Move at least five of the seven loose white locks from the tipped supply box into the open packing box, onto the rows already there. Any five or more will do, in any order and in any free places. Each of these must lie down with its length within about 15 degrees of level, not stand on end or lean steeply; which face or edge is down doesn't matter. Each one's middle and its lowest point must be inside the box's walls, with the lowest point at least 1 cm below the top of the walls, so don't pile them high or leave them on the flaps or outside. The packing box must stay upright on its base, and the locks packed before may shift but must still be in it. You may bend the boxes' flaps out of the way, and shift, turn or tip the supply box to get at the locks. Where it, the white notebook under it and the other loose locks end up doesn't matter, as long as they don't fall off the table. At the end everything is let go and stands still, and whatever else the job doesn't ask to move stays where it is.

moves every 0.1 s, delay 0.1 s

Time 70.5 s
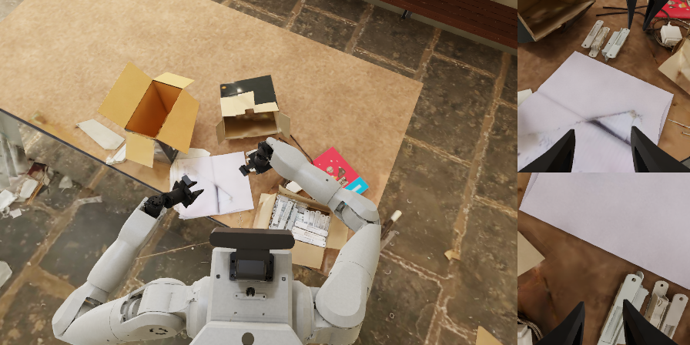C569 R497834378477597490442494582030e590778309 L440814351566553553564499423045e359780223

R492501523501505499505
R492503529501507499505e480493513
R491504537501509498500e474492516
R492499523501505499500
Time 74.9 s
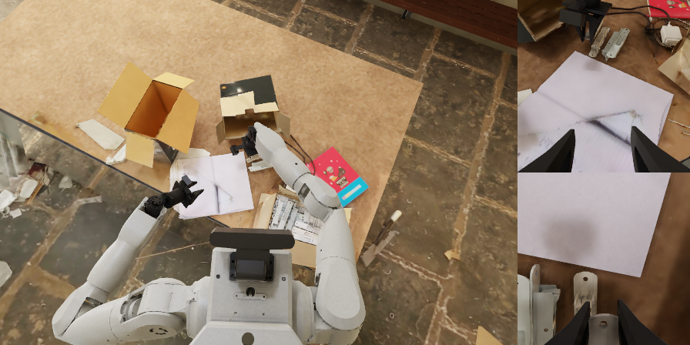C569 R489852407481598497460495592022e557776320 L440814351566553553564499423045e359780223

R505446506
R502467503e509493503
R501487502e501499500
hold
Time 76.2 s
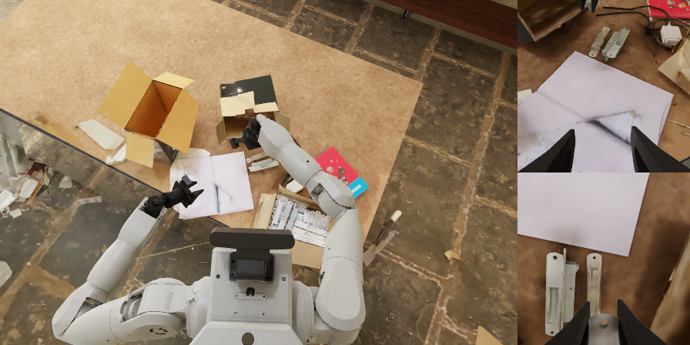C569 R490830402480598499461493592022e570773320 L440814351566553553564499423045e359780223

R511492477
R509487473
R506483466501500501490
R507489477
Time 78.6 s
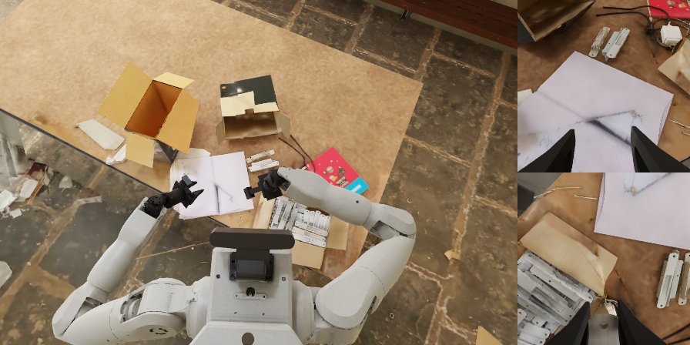C569 R508807340479598504464489593022e618768296 L440814351566553553564499423045e359780223

R521502479
R522500476501501501490
R527501471
R522504478
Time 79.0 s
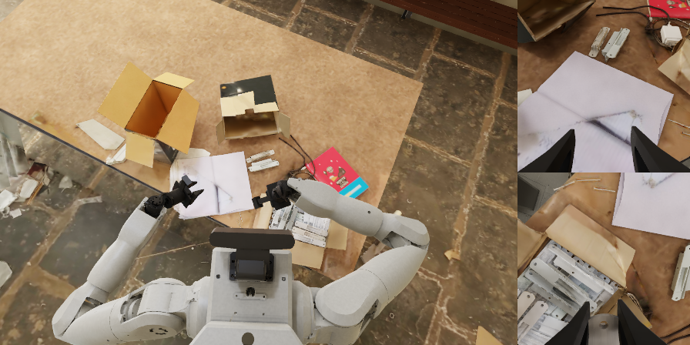C569 R516807331478597506465487593022e626766287 L440814351566553553564499423045e359780223

R522509483499504500490
R523512483500506501490
R526512483500506500490
R528522484498510499490
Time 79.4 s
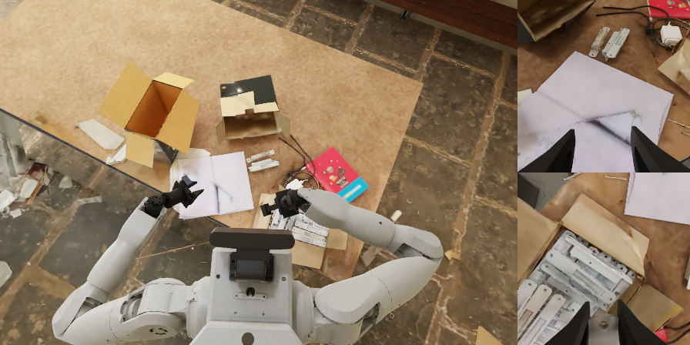C569 R524810325478597508470486594022e634765276 L440814351566553553564499423045e359780223

R526526492499514500490
R522524493499513499490e509507468
R524527492498513499490e507508468
R524531496499514500490
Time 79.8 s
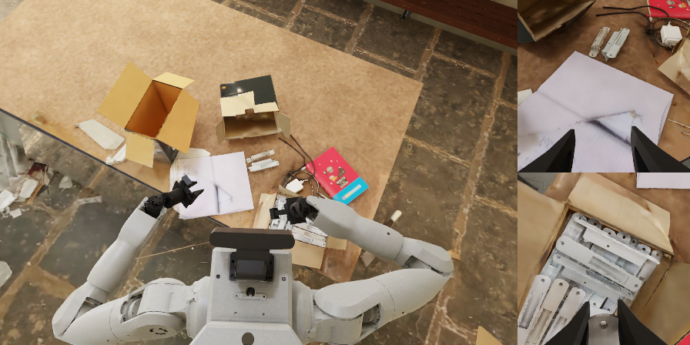C569 R533818322479597511485485598022e639765264 L440814351566553553564499423045e359780223

R524533493498514500490
R526536495498515499490
R520533498499514499490
R516530498498512500490
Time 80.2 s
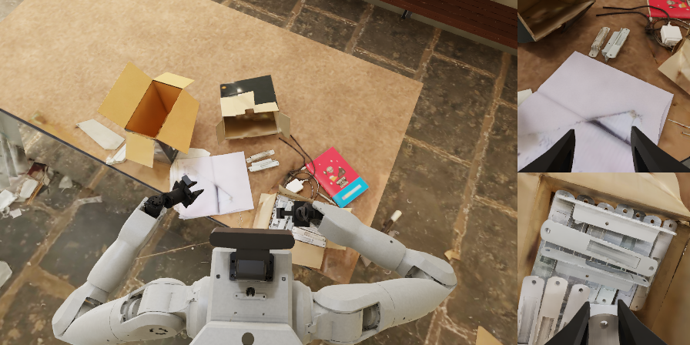C569 R541829323481597516504484599022e640767254 L440814351566553553564499423045e359780223

R511524496498509500490e485535463
R505524497498507500490e482535468
R502525497498506500490e482532474
R501526497498506500490e484526479
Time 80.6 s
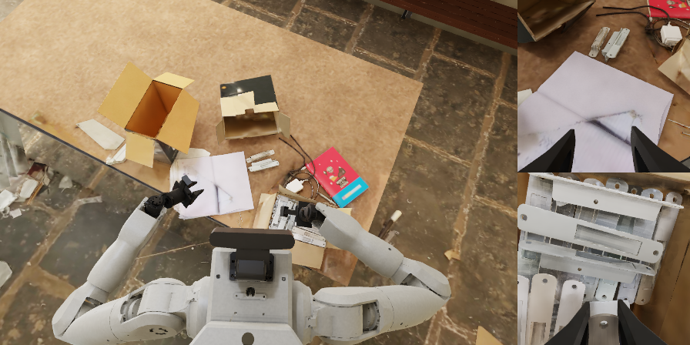C569 R545835324483597518513484598022e637774246 L440814351566553553564499423045e359780223

R499522495498504501490
R499514497498503501490
R501508502
R502506505
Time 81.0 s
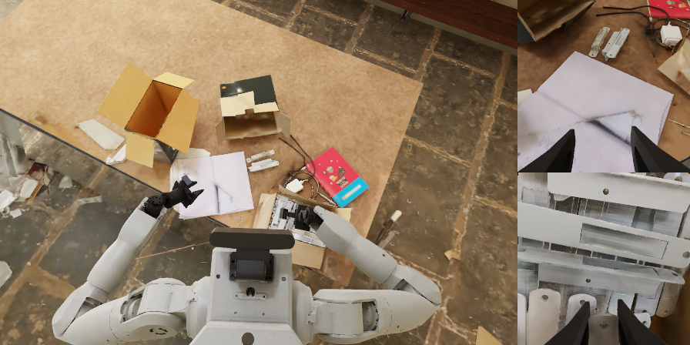C569 R545843322484597516518487597022e633781240 L440814351566553553564499423045e359780223

R500506503500502500490e492511492
R500507502e490513490
R497507499
R496507493
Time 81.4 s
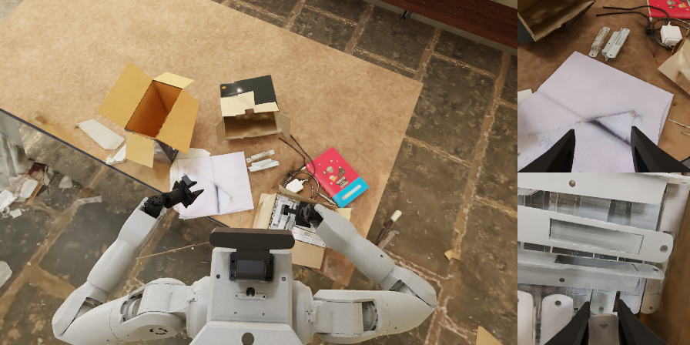C569 R546844326485597519521484597022e631784239 L440814351566553553564499423045e359780223

hold
hold
hold
R500499501500500500514
R501499501500501500512
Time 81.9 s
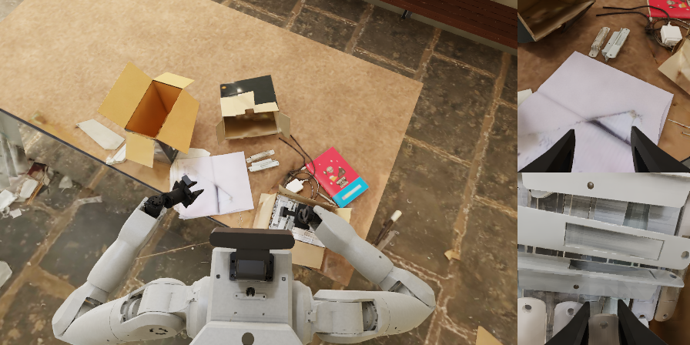C569 R545846324484597517520486597022e630785238 L440814351566553553564499423045e359780223

R500500500500500500510
hold
hold
hold
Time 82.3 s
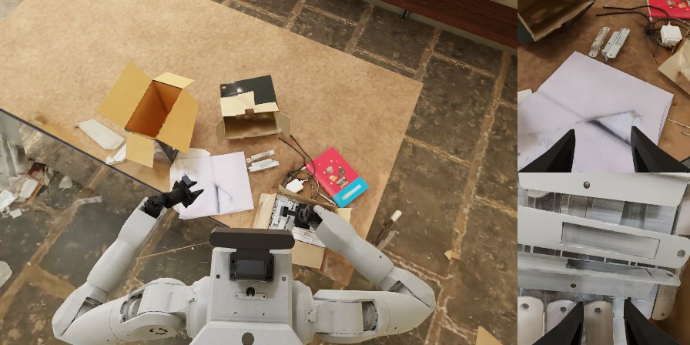C569 R545845325484597518521486597032e630785238 L440814351566553553564499423045e359780223

R500488497
R501476494
R497466490501492500500
R491465487502485500500e507491501
R476481483497481501500e498501512
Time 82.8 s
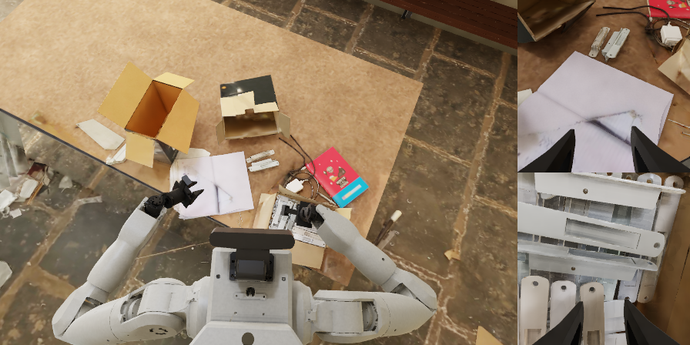C569 R545836322483597516514486598032e630784238 L440814351566553553564499423045e359780223

R470491501501482501500
R464497509501481502500
R462497511500481502500
R466497520500488501500e471523530
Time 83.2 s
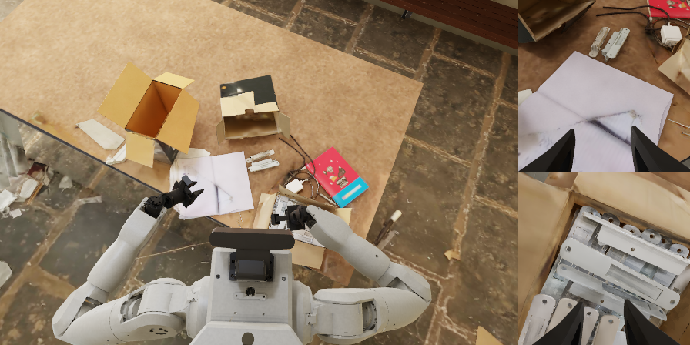C569 R532834319478597508486489598032e627787245 L440814351566553553564499423045e359780223

R468497528501495501500e468524529
R472499524
R476500524
R478500529499500501500
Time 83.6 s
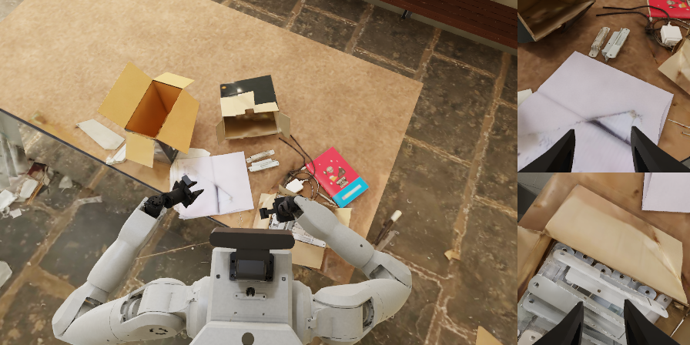C569 R521834327476597506478489597032e617795256 L440814351566553553564499423045e359780223

R478501534
R483498523
R482498521500501501500
R482501526
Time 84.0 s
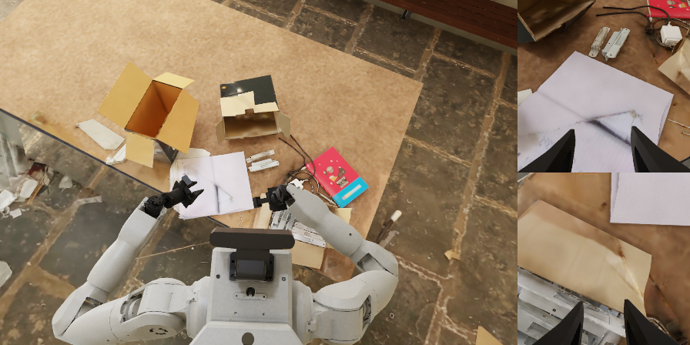C569 R514834338475597505479490597032e608798266 L440814351566553553564499423045e359780223

R477503532499501501500
R482497523
R486497524e488497522
R488501529499500501500e487494525
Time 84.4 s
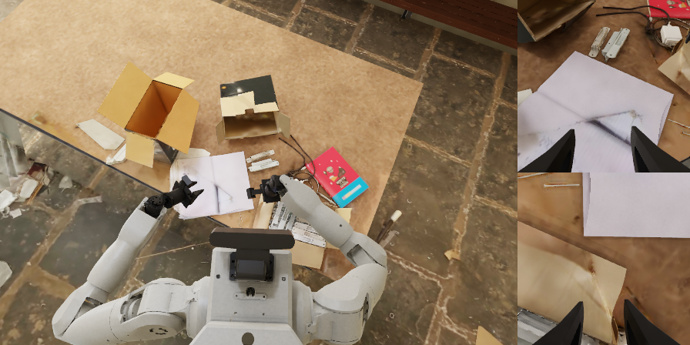C569 R508835347475597504480491597032e600800273 L440814351566553553564499423045e359780223

R488503536
R488497542501499502505
R489498539500497502505
R492500539499497501500
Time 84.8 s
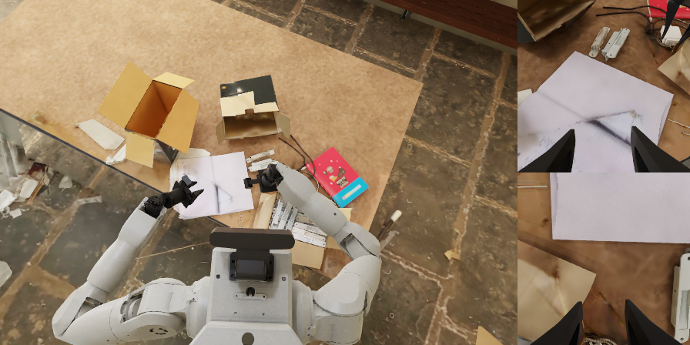C569 R504837359474596502478492597035e594798282 L440814351566553553564499423045e359780223

R496499525e494489521
R496497525500498501500e495488521
R498498530499497501500
R502501541500498501500
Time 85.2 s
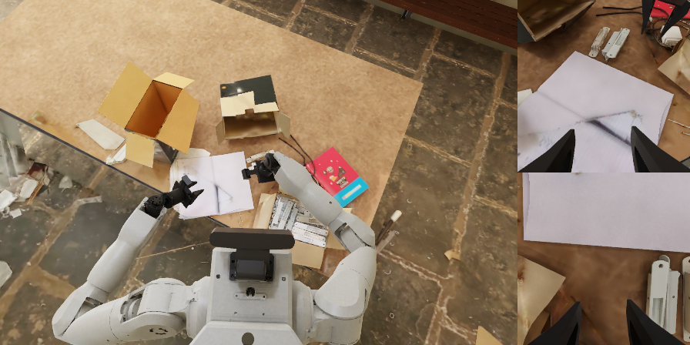C569 R502838370472596499474494596036e590795291 L440814351566553553564499423045e359780223

R498498528
R495498525500498501500
R495499530499497501500e485486524
R496502538498497501500e481483528
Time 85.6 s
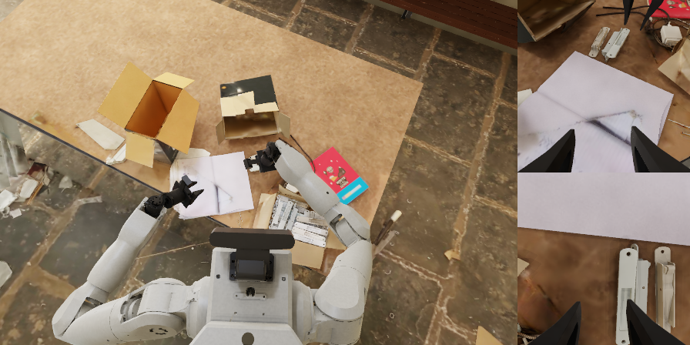C569 R503839382471596498471494595036e585792298 L440814351566553553564499423045e359780223

R498495530
R497494530501499501500
R496498529500497502500
R496502528499497501500
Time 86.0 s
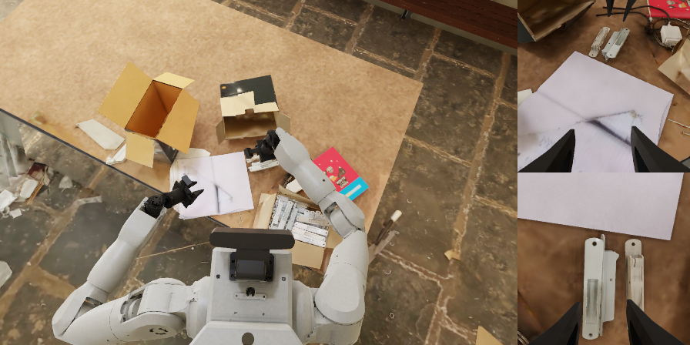C569 R503838394470595496467493594036e579787306 L440814351566553553564499423045e359780223

R495499524
R496498515
R494501510500499501500
R495507506
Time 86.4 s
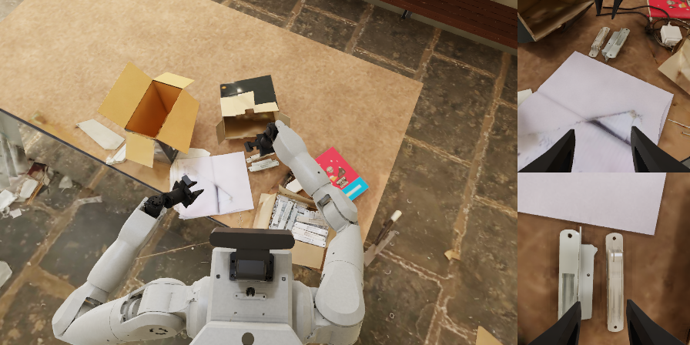C569 R503840402470595495465494594036e572784311 L440814351566553553564499423045e359780223

R495509505e493495506
R495507504e496495505
R498505505
R498502507
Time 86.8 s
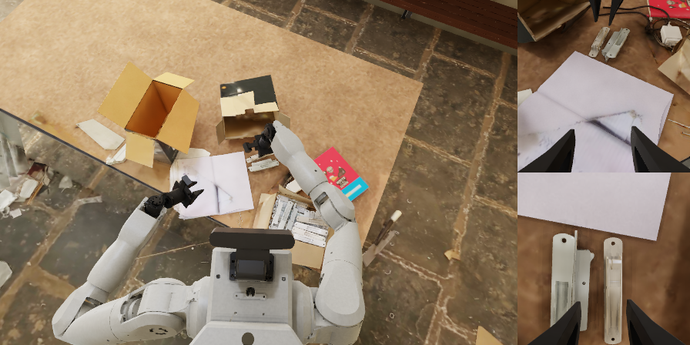C569 R501844403470595493464495593036e570783312 L440814351566553553564499423045e359780223

R497503505
R496505504500499501500
R497502503
R498499502
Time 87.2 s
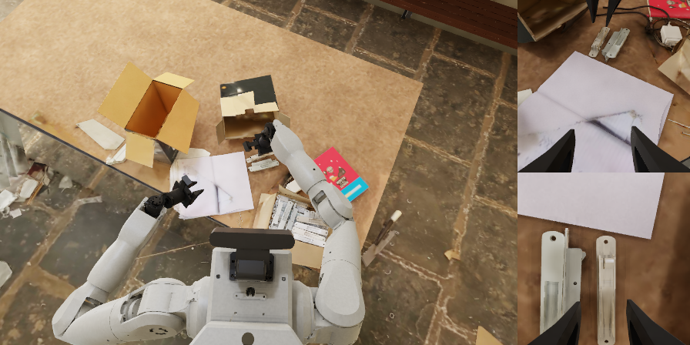C569 R501846405470595494464495593036e568783313 L440814351566553553564499423045e359780223

R498497501
R499498501
R498499501
R498498501
R499498501
R499498501
R499498501
R499498501
R499498501
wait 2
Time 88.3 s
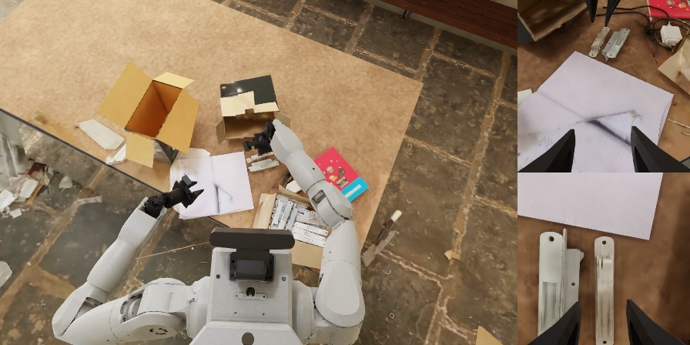C569 R500846405469595494464495593036e567783314 L440814351566553553564499423045e359780223

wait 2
R495513500
R491526500
R488534496
R488533495
